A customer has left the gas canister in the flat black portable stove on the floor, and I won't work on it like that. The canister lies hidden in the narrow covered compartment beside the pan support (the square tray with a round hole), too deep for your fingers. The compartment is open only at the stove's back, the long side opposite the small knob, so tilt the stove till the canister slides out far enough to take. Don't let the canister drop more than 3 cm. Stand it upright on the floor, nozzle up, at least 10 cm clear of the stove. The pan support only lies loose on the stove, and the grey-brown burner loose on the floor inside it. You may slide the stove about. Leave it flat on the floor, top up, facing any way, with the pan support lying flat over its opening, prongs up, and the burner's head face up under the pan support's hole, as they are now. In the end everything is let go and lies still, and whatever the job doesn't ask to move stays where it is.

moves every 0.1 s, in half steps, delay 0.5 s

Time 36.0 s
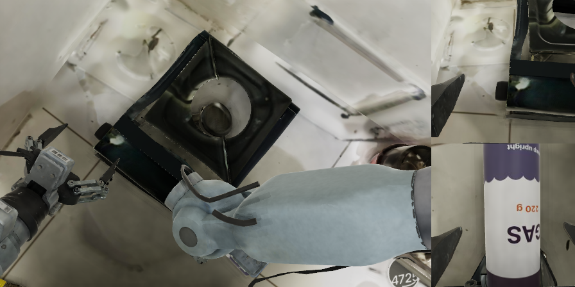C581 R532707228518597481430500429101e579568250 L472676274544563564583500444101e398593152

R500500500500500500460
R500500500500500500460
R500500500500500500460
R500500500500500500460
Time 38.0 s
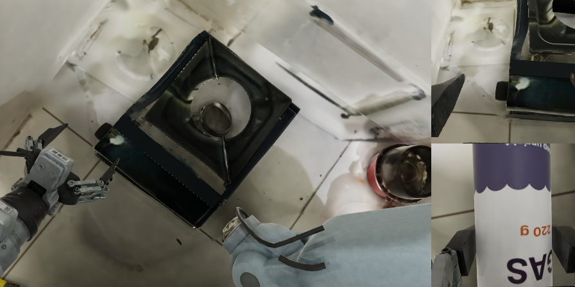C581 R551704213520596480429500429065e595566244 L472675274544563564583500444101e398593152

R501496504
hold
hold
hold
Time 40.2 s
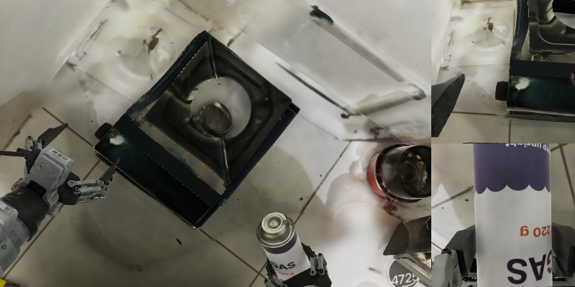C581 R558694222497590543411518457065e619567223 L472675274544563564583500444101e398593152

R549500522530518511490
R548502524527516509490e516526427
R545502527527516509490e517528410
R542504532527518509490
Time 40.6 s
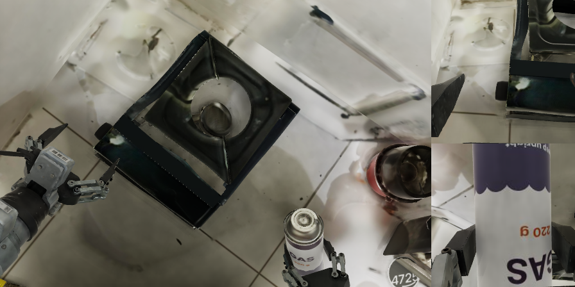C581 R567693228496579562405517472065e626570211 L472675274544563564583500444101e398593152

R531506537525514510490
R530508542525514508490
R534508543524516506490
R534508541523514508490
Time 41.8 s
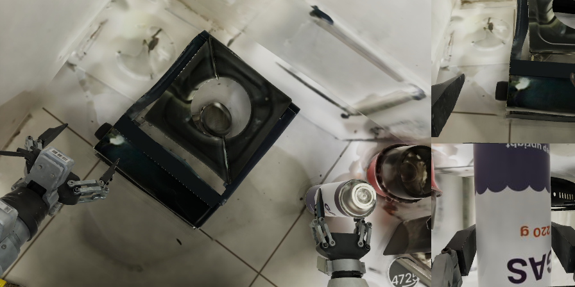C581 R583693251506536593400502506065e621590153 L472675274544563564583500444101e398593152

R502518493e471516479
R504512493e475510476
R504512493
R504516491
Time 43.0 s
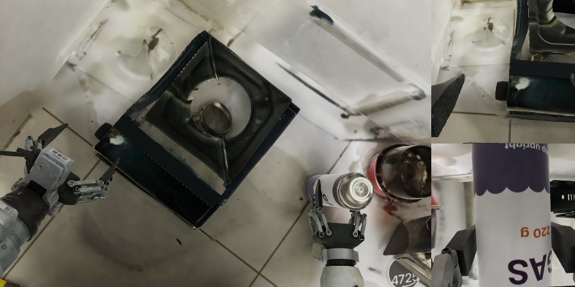C581 R585699255508531595400500509064e606600140 L472675274544563564583500444101e398593152

R501510489
R502510491
R502508491
R502508491
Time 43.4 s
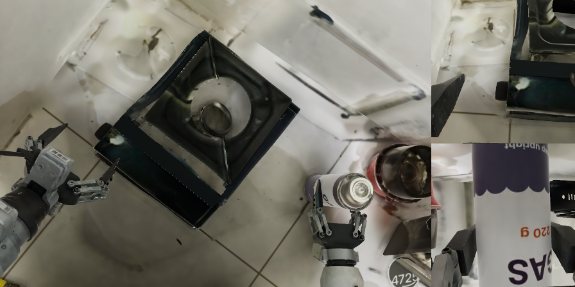C581 R585699255508531595400500509064e605600140 L472675274544563564583500444101e398593152

R502510491
R502510491
R502508491
R502508491
R502508491
R502508491
R502508491
R502508491498500499538
R502508491498500499538
R500504494500500500533
R496492507502500501515
R496494507
R498494507
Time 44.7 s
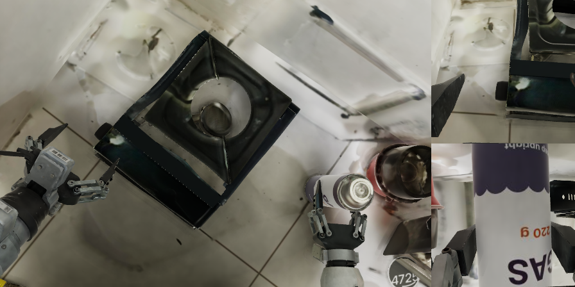C581 R585699254508531595400500509066e605600139 L472675274544563564583500444101e398593152

R499496504
R499496504
R496484478492500500500
R495470452482500503500
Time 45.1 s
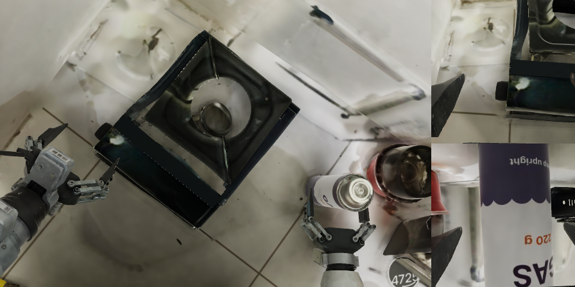C581 R586701252509533594400501509101e605600139 L472675274544563564583500444101e398593152

R492456432474500505500
R486444433472500505500e550414453
R481432439472500505500e550408462
R485428438472500505500
R488452464484498502500
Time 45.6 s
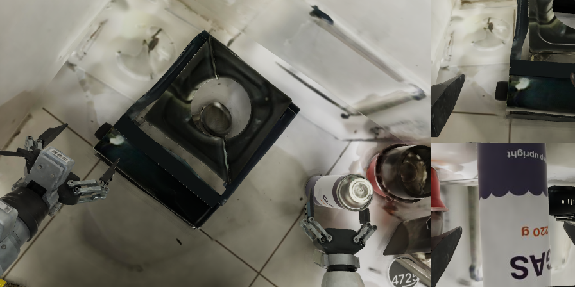C581 R586699250509536593400501509101e608597137 L472675274544563564583500444101e398593152

R489478489
R495498495
R501502496
R501502496
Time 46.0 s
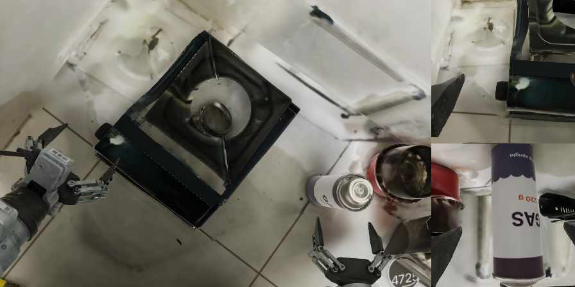C581 R585689237509554583400501510101e618581130 L472675274544563564583500444101e398593152

R501502496
R501502496
hold
hold
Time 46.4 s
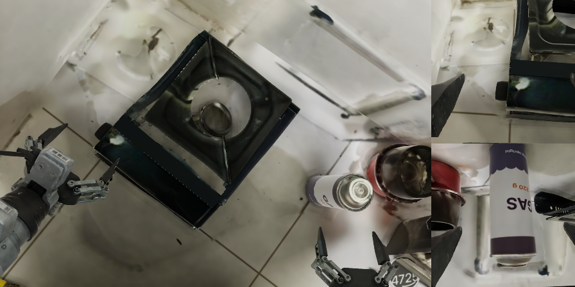C581 R584684234507558581400500509101e622574130 L472675274544563564583500444101e398593152

hold
hold
hold
hold
hold
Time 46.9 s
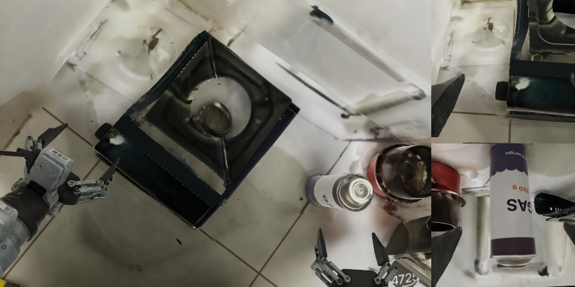C581 R584685234508558581400500509101e622574130 L472675274544563564583500444101e398593152

hold
hold
hold
hold
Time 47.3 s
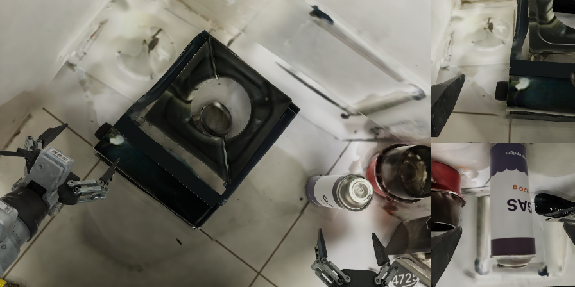C581 R584685234508558581400501509101e622574130 L472675274544563564583500444101e398593152

hold
hold
hold
hold
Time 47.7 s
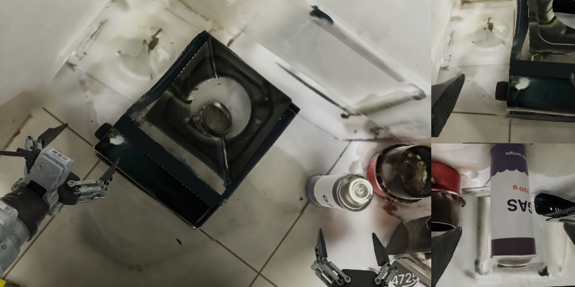C581 R584685234508558581400501509101e622574130 L472675274544563564583500444101e398593152

done
